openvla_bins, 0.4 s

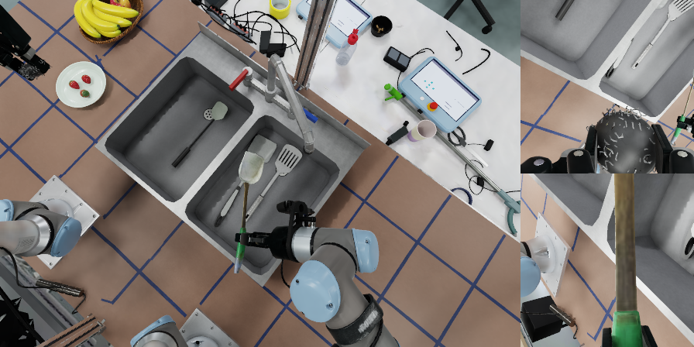R -46 167 665, -77 8 64, 64 22 74, 22. L -414 -192 468, 43 46 78, 90 -14 -41, 40. Camera 976, -1 -18 -98

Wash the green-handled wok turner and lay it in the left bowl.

125 126 128 126 161 123 0 128 128 128 128 128 128 0
